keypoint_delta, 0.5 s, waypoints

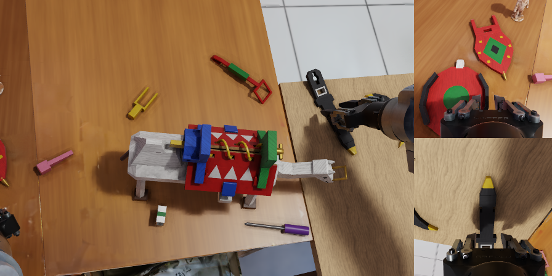R 385 847 393, -22 86 45, -90 0 -43, 44. L -247 835 153, -24 86 44, 87 0 49, 25. Camera 872, 13 93 35, 99 -14 0

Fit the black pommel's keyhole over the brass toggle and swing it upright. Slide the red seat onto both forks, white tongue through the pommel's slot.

R500510506462502481541502518 L497512504479500486522500510
